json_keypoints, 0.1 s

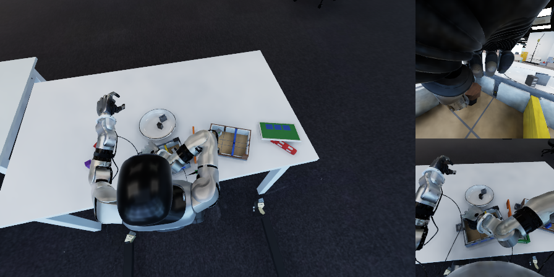R 241 86 40, 10 13 -99, -66 -73 -17, 31, tips -12 -75 134, -13 -119 132, 0 -81 80, 14 -82 76, 29 -85 72. L 468 175 180, 64 -48 -60, 77 43 48, 33, tips -7 70 135, -10 116 133, 0 80 79, 14 84 74, 31 84 74. Camera -142 -125 831, 50 -6 -87, -14 -99 0
{"right": {"points": [229.0, 69.7, 158.0, 258.0, 104.5, 43.9, 224.2, 66.8, 35.4], "thumb": [-12.5, -75.0, 134.1], "index": [-12.8, -119.3, 132.1], "middle": [-0.1, -80.7, 80.0], "ring": [14.2, -82.4, 76.0], "little": [29.1, -84.6, 72.3]}, "left": {"points": [391.2, 232.6, 251.9, 488.6, 186.4, 192.7, 447.6, 163.5, 167.2], "thumb": [-7.5, 69.6, 134.8], "index": [-10.4, 115.8, 132.5], "middle": [-0.5, 80.1, 79.5], "ring": [14.3, 83.6, 74.1], "little": [30.7, 84.0, 74.4]}}

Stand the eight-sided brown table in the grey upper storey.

{"right": {"points": [227.0, 66.4, 156.6, 261.3, 107.1, 43.9, 216.7, 57.4, 32.7], "thumb": [-14.4, -68.9, 135.5], "index": [-14.5, -125.5, 132.7], "middle": [-0.1, -80.6, 80.1]}, "left": {"points": [391.2, 232.5, 251.7, 490.0, 187.0, 193.4, 446.1, 162.5, 166.2], "index": [-10.4, 115.7, 132.5], "middle": [-0.5, 80.2, 79.4], "ring": [14.3, 83.7, 74.1]}}
